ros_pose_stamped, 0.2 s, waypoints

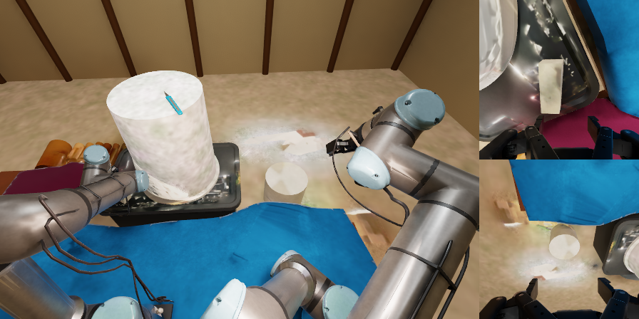R 379 -369 437, 50 0 -87, 2 100 0, 88. L 534 577 114, 23 39 -89, -86 51 -1, 68. Camera -107 -34 945, 68 -1 -73, -3 -100 -2
right_pose: {position: {x: 0.3788, y: -0.3687, z: 0.4370}, orientation: {x: 0.008, y: 0.966, z: 0.000, w: 0.258}}
right_gripper: {position: 0.0876}
left_pose: {position: {x: 0.5340, y: 0.5770, z: 0.1140}, orientation: {x: -0.484, y: 0.843, z: 0.114, w: 0.205}}
left_gripper: {position: 0.0676}

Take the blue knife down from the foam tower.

right_pose: {position: {x: 0.3788, y: -0.3687, z: 0.4371}, orientation: {x: 0.008, y: 0.966, z: 0.000, w: 0.258}}
left_pose: {position: {x: 0.5041, y: 0.5721, z: 0.2226}, orientation: {x: -0.485, y: 0.840, z: 0.103, w: 0.223}}
left_gripper: {position: 0.0563}
